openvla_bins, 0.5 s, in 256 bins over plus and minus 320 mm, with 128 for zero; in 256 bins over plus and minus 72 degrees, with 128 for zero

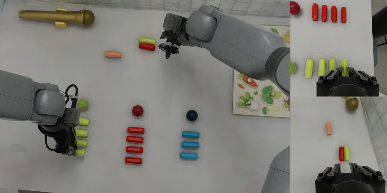R 48 -164 1323, -32 2 95, 20 -98 9, 26. L -205 162 1287, 15 49 86, -9 87 -49, 18. Camera 1331, 0 -23 -97

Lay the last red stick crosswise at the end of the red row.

117 131 148 128 128 128 78 128 129 135 128 128 128 0
